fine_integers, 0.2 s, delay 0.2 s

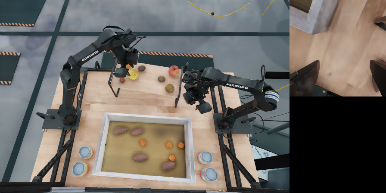R 71 -258 145, -15 4 -99, 92 37 -13, 61. L 229 98 229, -9 -34 -94, 97 -24 0, 57. Camera -321 7 1013, 45 1 -89, 2 -100 0
7124,-25770,14486,-16853,-24699,762,6081,22925,9785,22876,22798,17844,-4169,5683

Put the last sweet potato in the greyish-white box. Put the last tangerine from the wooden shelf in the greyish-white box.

15936,-29539,8820,-17398,-25057,-340,6178,30282,13414,21011,21672,18196,-4654,5698
